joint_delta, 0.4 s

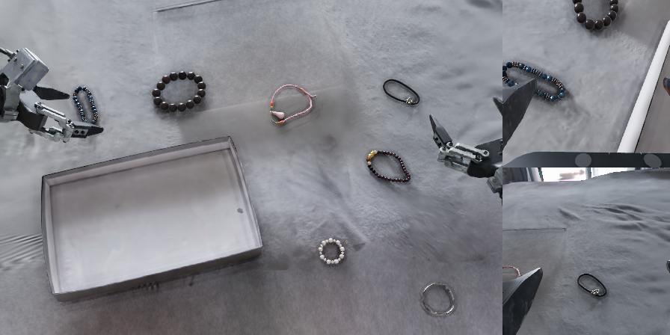R joints -77 46 51 119 46 -34 -11, 542 -334 143, 93 26 -27, 27 -96 1, 101. L joints 119 33 -64 -85 -94 24 41, 563 232 90, 28 -63 -73, -72 -64 28, 101. Camera 152 -1 862, 38 -3 -92, -2 -100 2

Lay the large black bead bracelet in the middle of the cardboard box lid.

L503704566570411529459500
